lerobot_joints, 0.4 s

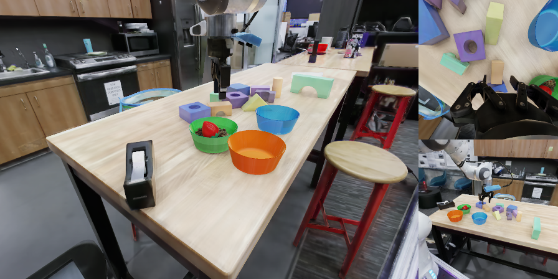R joints 5 16 -9 -112 4 130 -65, 608 -34 71, 0 0 -100, -86 52 0, 68. Camera 153 425 266, 65 -58 -49, -68 -74 -1
{"j1.pos": 5.1, "j2.pos": 16.3, "j3.pos": -8.8, "j4.pos": -112.3, "j5.pos": 3.6, "j6.pos": 129.8, "j7.pos": -64.8, "grip.pos": 77}

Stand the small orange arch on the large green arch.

{"j1.pos": 5.0, "j2.pos": 17.3, "j3.pos": -8.6, "j4.pos": -112.5, "j5.pos": 3.8, "j6.pos": 131.1, "j7.pos": -64.8, "grip.pos": 77}
